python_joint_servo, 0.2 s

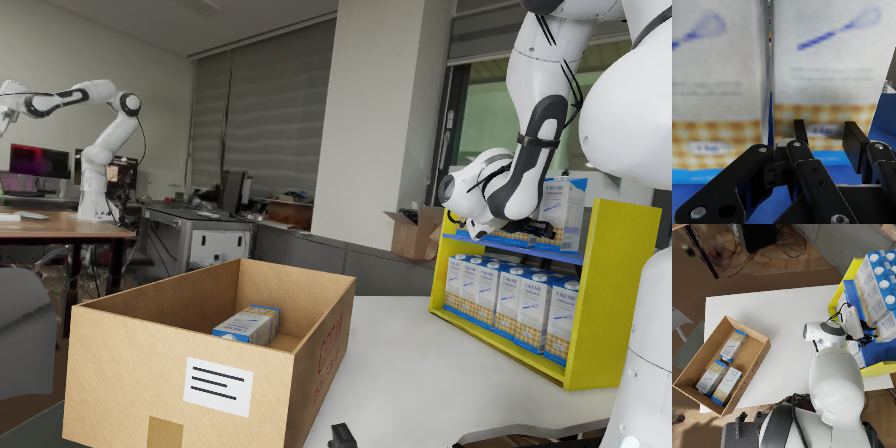R joints -16 27 -4 -113 -98 117 -42, 570 -422 336, 8 -97 -22, -100 -8 0, 33. Camera -176 382 359, 96 -29 -7, -28 -95 12
arm.servo_j([-0.283, 0.469, -0.072, -1.972, -1.718, 2.049, -0.730])
arm.gripper.move(0.033)

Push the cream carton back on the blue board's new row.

arm.servo_j([-0.295, 0.504, -0.078, -1.939, -1.741, 2.053, -0.724])
arm.gripper.move(0.034)
